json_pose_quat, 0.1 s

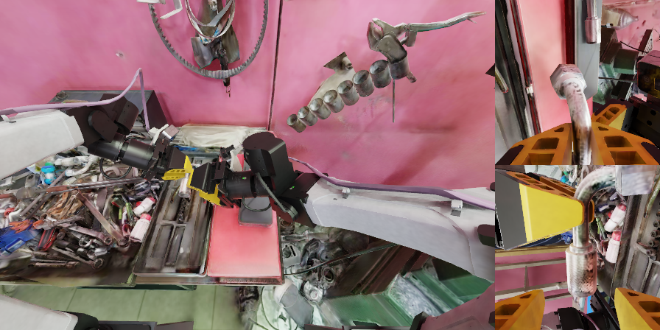R 280 117 179, 10 95 -31, 8 -32 -95, 49. L 334 157 173, 7 -79 -61, -1 -61 79, 12. Camera 57 1 557, 61 1 -79, 1 -100 -1
{"right": {"position": [0.280, 0.117, 0.179], "rotation": [0.585, -0.809, -0.004, -0.062], "gripper": 0.049}, "left": {"position": [0.334, 0.157, 0.173], "rotation": [0.440, 0.897, 0.011, 0.031], "gripper": 0.012}}

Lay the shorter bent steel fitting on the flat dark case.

{"right": {"position": [0.284, 0.134, 0.173], "rotation": [0.596, -0.801, 0.000, -0.058], "gripper": 0.050}, "left": {"gripper": 0.000}}
